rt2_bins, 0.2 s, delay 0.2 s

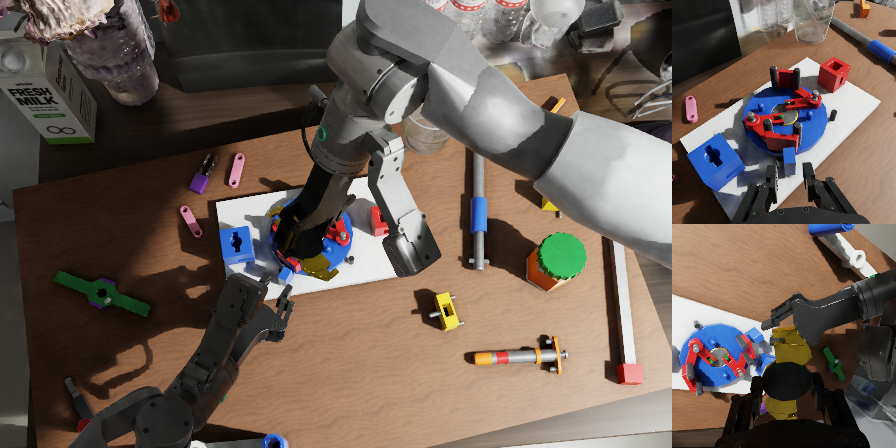R 417 -2 264, -23 36 -91, -39 82 42, 46. L 405 45 119, 65 -58 -50, -67 -75 0, 25. Camera 169 19 1042, 31 -7 -95, -23 -97 0

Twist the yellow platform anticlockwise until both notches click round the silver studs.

0 137 128 111 116 117 141 137 128 128 128 128 128 128 172
